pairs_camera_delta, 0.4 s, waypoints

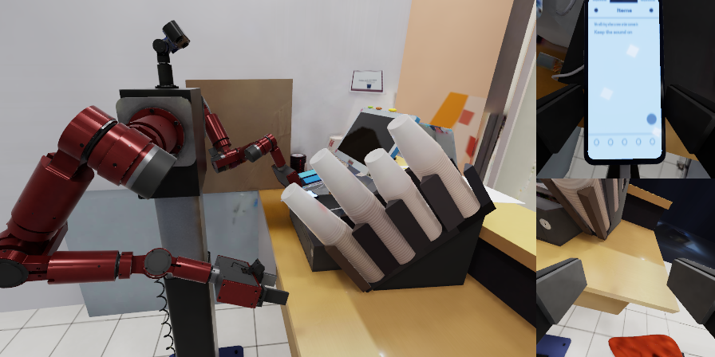R 18 263 628, 91 31 27, 26 6 -96, 78. L 117 73 1138, 40 79 47, 39 31 -87, 72. Camera 610, 0 -94 -34

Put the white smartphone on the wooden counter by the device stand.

R: grip=-1 | L: position x=-65 y=-15 z=+40 rotation rx=-0.4 ry=-1.0 rz=-0.1 grip=-41
